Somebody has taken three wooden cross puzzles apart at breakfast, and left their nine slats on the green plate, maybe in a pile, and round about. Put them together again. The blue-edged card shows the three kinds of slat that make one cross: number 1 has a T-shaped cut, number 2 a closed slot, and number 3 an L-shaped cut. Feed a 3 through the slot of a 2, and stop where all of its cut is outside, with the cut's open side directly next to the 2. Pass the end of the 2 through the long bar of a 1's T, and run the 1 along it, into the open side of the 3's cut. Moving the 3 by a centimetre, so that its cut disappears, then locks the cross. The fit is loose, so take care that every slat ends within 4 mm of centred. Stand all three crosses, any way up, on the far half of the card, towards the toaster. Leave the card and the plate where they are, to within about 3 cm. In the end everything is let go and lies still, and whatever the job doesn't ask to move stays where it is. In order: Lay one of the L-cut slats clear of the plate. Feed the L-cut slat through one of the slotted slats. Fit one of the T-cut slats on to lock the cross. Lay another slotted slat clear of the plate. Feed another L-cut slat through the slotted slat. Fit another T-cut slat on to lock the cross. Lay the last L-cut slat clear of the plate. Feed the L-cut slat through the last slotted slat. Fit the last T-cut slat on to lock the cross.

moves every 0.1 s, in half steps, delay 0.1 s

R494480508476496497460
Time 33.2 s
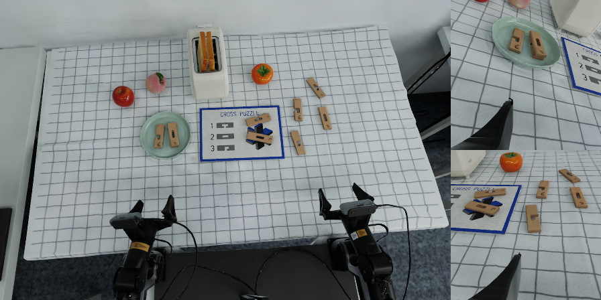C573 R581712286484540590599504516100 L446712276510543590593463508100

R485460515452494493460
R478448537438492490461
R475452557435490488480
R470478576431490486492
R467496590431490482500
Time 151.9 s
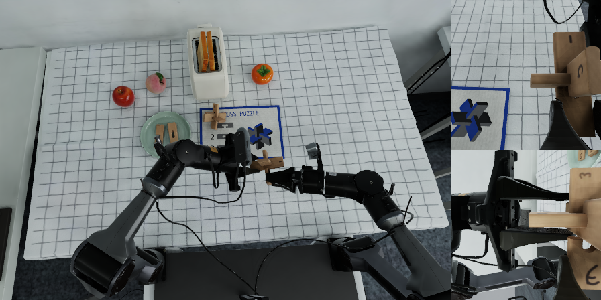C573 R525681286406531514532595503028 L517683295577563506508499400028

R504506502 L498486506
R504506502 L500486508
R504506502 L502486508
R502506502 L500488508
R502506500 L500486508
R502504500 L498486506
L498484506
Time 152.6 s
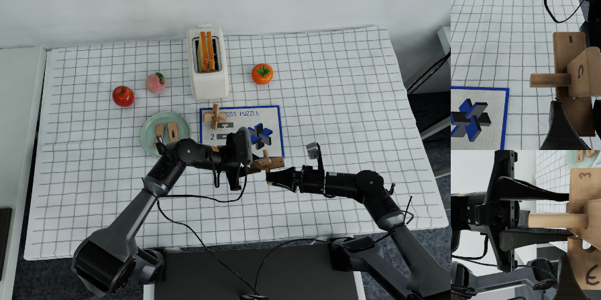C573 R525681287406531514532595502028 L518683296577564505508499400028

L498484506
L498484506
L498486506
L498486506
L498488504
L498490502
L500494500
hold
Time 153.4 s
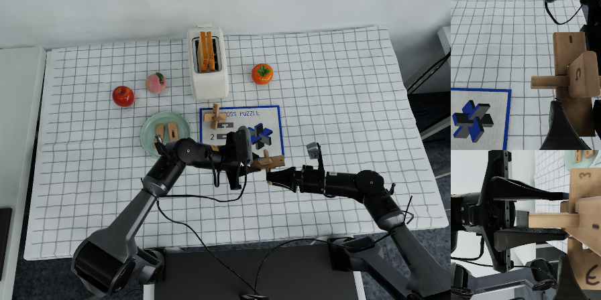C573 R526681287406532515533595502028 L518682296577563506508500400028

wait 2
L504510498502498498490
L506518494
L506522494
L506524492502500498490
L506526492
L505520486
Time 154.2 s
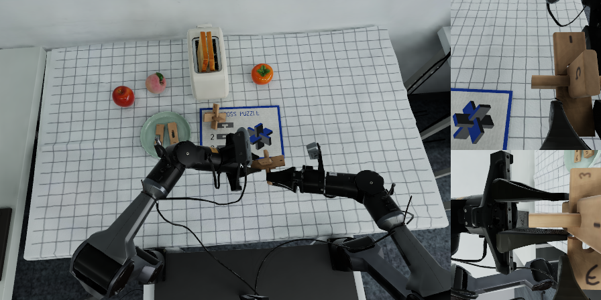C573 R526682287406532515533595502028 L518683296578561508510501401028

L503516480
L503512480
L503510480
L503508480
L501506478
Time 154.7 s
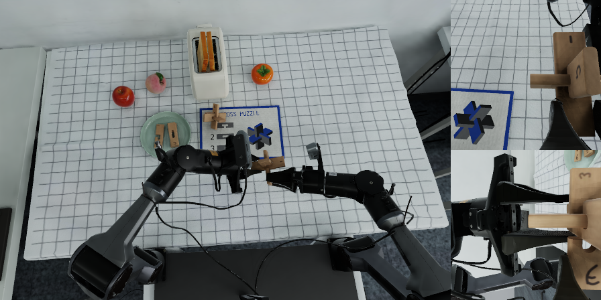C573 R526682287406532514533595502028 L518684295579561510512502401028

L501504476
L503506478
L503506480
R500500504 L503506480
R500500504 L503506480
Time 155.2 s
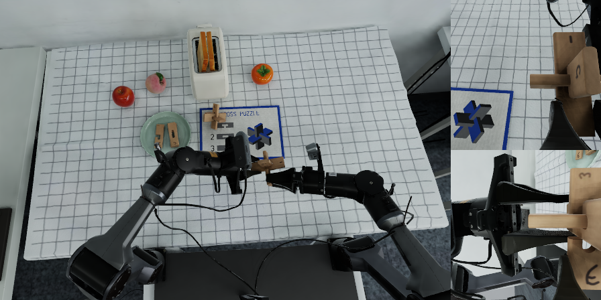C573 R525681286406532513532595502028 L518684295579561511512502401028

L503506480
L505506482
L505506484
L505504488
L500502496
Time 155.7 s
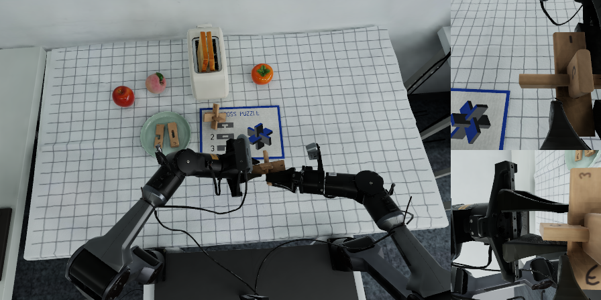C573 R525682286406532514533595502028 L518684293578561510511502401028

L500502496
L500502496
L500502496
L500502496
L500502496
L500502496
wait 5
L500502498498500498514
L500502498498500498513
L500502498498500500510
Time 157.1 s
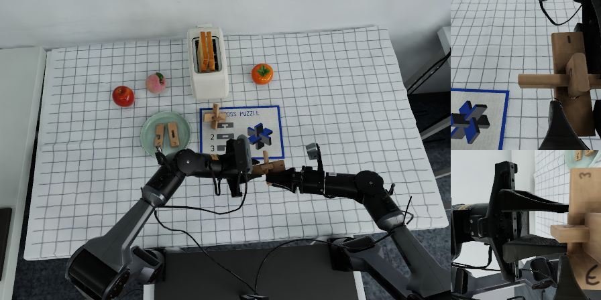C573 R525682286406532514533595502028 L518684292579561509510501400034

L499500510
L499500510
L499500510
L476470507
L454440505
L433438518498490504506
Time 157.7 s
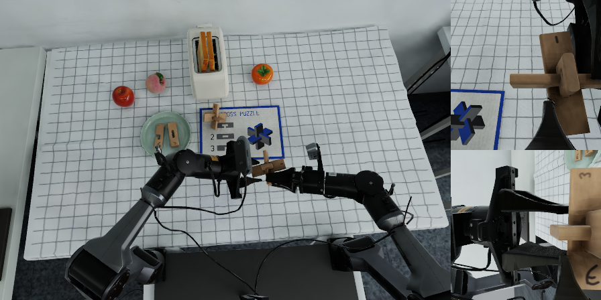C573 R525682287406532514533594502028 L518683290579561506508500400039

L419452543493478510506
R501528512509492482490 L417506577485460519500
R504556530516486465490 L418548600478448527500
R508578543523480449490 L416574611474442529500
R511590547527478443490 L411586617474438531500
